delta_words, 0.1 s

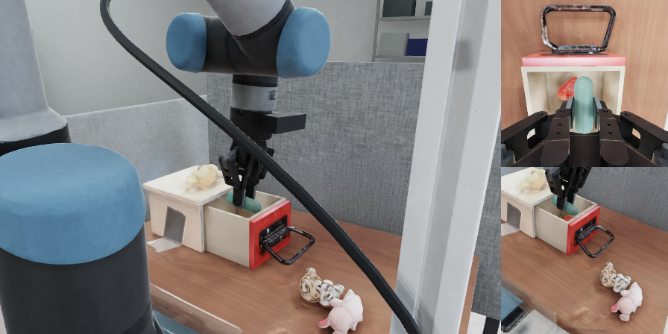R -11 249 634, -9 100 -2, -59 -7 -81, 21. Camera 354, 0 30 96, 100 0 0

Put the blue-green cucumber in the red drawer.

R down 23 near 1 tipaway 0 close 21
